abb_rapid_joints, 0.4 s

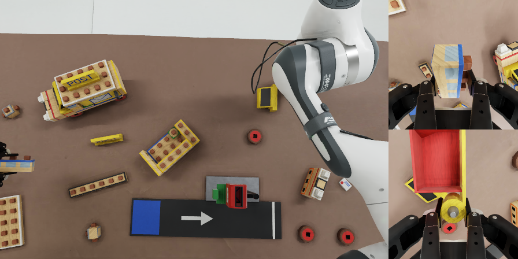R joints 9 42 2 -59 -8 89 54, 691 -311 148, -17 -16 -97, -65 -72 24, 31. L joints -13 -19 21 -136 -4 123 -74, 463 479 195, 10 -15 -98, 99 -6 11, 44. Camera 450 10 878, 15 -2 -99, 0 -100 2
T_ROB_R: MoveAbsJ [8.7,41.7,1.6,-59.2,-8.0,89.4,54.4], vmax, fine, tool0;
T_ROB_R: g_MoveTo 30.6;
T_ROB_L: MoveAbsJ [-12.9,-19.2,21.0,-136.1,-3.7,122.9,-73.8], vmax, fine, tool0;
T_ROB_L: g_MoveTo 43.6;

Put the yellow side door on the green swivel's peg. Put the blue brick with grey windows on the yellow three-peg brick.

T_ROB_R: MoveAbsJ [8.6,40.6,4.6,-59.2,-8.0,87.2,42.3], vmax, fine, tool0;
T_ROB_R: g_MoveTo 0.0;
T_ROB_L: MoveAbsJ [-14.2,-25.9,15.9,-135.3,3.4,113.8,-72.7], vmax, fine, tool0;
T_ROB_L: g_MoveTo 3.6;
